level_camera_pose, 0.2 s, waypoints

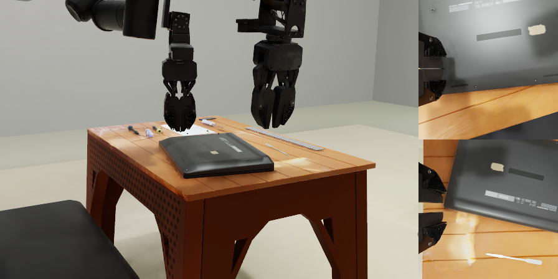R 126 182 974, -6 99 12, 88 0 47, 13. L -72 224 1157, 0 100 0, -99 0 -15, 1. Camera 284, 0 22 98, 100 1 0
R532545493494599512588500547013 L482556539500600500401500485001

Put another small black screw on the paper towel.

R532545493494599512588500547014 L482555539501600500401501486000
